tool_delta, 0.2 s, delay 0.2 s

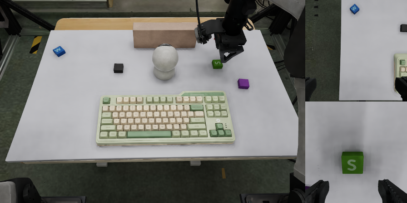R 227 487 501, 0 100 1, -4 -1 100, 51. L -305 243 317, -2 87 49, 100 1 3, 81. Camera 550, 1 84 54, 100 -1 0

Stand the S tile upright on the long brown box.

R500501528500500500499
